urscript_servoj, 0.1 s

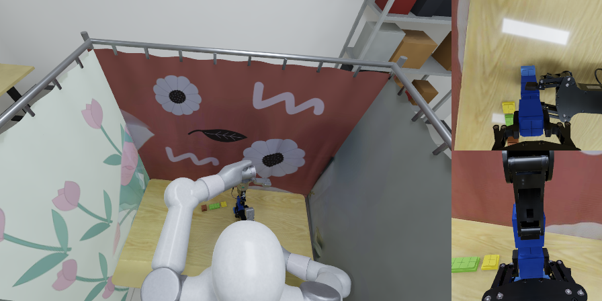R joints 31 28 -85 -86 45 -18 -46, 485 -5 82, 93 32 -18, 32 -95 0, 31. L joints -96 -2 119 -53 -61 59 -48, 494 -1 148, 0 0 -100, -95 -32 0, 31. Camera -62 60 1230, 63 4 -77, 10 -99 3
servoj([0.5328, 0.4862, -1.4799, -1.5096, 0.7849, -0.3081, -0.8068]) # right
rq_move(143) # right
servoj([-1.6675, -0.0316, 2.0774, -0.9245, -1.0700, 1.0372, -0.8375]) # left
rq_move(143) # left

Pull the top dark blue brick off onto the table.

rq_move(185) # right
servoj([-1.6838, 0.0594, 2.0538, -1.0541, -1.0927, 1.0597, -0.7699]) # left
rq_move(184) # left
